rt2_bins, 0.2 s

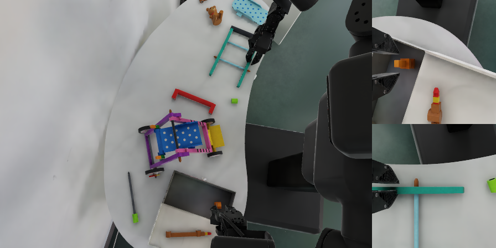R 172 -398 18, 6 24 -97, 98 -22 1, 12. L 195 216 91, 7 -18 -98, 97 25 3, 33. Camera 329 160 963, 5 -23 -97, -98 -21 0

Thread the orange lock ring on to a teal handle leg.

0 128 128 128 128 128 128 255 129 127 122 128 127 126 176
